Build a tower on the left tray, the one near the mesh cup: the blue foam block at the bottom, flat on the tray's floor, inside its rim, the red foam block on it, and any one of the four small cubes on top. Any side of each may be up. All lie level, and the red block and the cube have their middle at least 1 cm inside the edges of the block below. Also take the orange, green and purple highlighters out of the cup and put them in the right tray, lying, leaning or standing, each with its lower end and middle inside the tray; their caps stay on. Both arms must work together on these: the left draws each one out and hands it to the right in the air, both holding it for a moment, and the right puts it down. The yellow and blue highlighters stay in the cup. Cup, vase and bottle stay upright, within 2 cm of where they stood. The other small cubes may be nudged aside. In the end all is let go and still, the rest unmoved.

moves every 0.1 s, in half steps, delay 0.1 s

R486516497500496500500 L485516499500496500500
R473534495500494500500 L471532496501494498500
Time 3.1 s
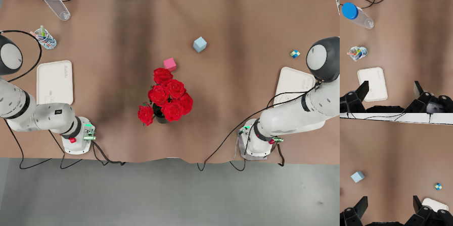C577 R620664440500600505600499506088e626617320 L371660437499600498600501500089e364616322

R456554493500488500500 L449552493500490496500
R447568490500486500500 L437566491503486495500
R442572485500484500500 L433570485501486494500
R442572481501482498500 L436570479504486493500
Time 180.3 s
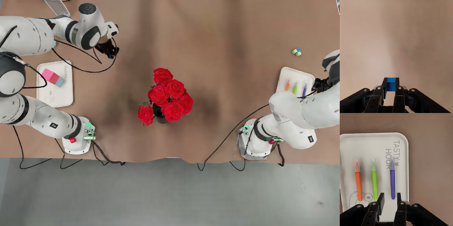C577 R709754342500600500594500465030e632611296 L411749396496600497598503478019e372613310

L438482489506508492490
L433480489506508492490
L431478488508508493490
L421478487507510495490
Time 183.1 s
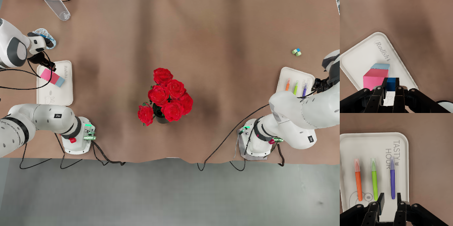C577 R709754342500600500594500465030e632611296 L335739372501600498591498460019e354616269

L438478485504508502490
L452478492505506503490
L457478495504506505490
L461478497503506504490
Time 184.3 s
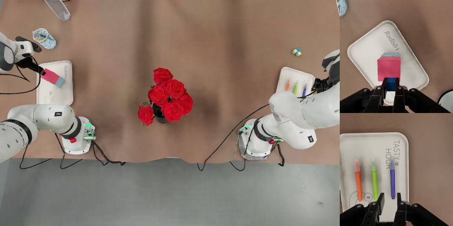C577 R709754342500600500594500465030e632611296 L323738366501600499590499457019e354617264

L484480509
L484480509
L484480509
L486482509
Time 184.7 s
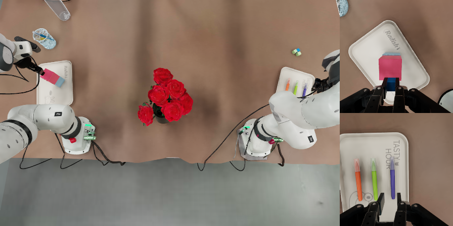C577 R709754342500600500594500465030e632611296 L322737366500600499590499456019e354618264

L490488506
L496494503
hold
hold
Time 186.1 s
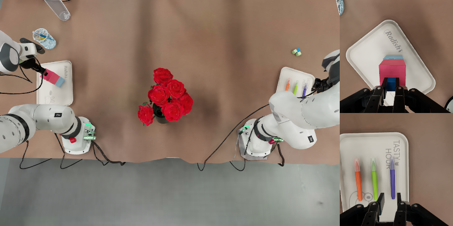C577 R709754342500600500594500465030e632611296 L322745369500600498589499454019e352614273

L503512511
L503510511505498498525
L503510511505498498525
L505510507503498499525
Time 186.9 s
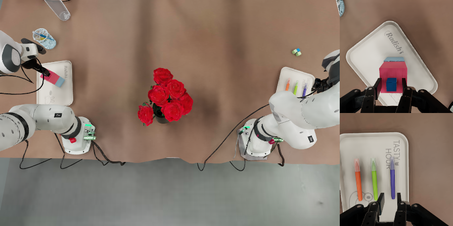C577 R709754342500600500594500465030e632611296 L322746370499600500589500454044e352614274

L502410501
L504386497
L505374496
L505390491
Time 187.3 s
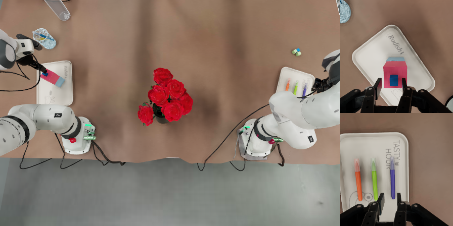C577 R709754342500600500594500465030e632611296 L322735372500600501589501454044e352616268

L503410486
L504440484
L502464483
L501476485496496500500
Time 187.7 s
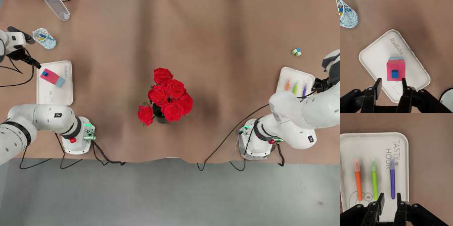C577 R709754342500600500594500465030e632611296 L322726372500600502589501454044e352619262

L501482485496496500500
L500484487496496500500
L499484486496496500500
L498484487
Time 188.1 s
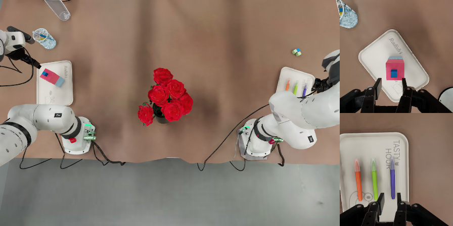C577 R709754342500600500594500465030e632611296 L323726371500600501589500454044e353619261

L496488491
L498492495
hold
hold
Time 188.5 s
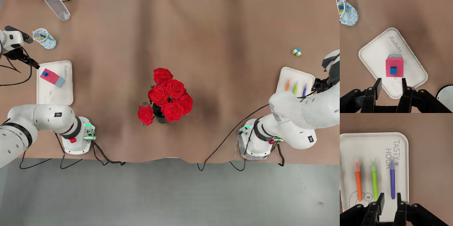C577 R709754342500600500594500465030e632611296 L322724370500600500589500455044e354619260

hold
hold
hold
hold
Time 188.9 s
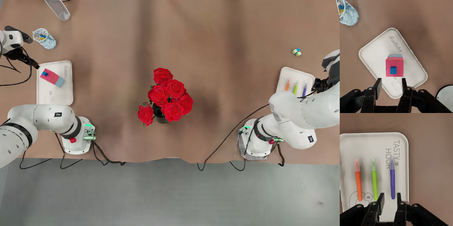C577 R709754342500600500594500465030e632611296 L322724370500600501589500455044e354619260

hold
hold
hold
hold
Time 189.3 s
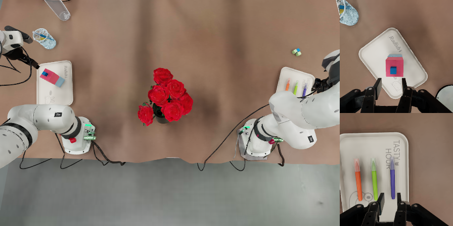C577 R709754342500600500594500465030e632611296 L322724370500600501589500455044e354619260

hold
hold
hold
hold
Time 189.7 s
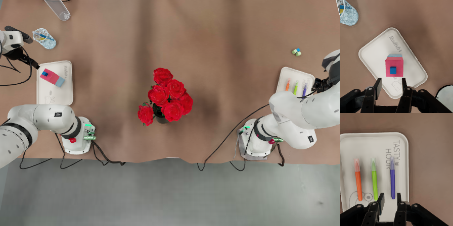C577 R709754342500600500594500465030e632611296 L322724370500600500589500455044e354619260

hold
hold
hold
hold
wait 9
done
